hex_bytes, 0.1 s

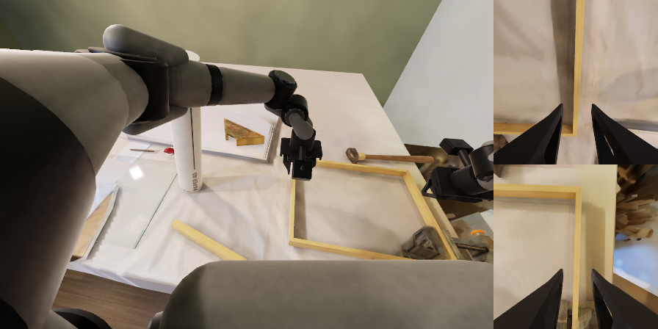R 485 415 309, 10 93 36, 98 -4 -18, 35. L 144 418 386, 4 100 -4, -98 4 17, 35. Base. Camera 495, 1 71 70, 100 -1 0

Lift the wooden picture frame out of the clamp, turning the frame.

8287ED80C80C8227FE9A57E88058197F17F4812985800800800
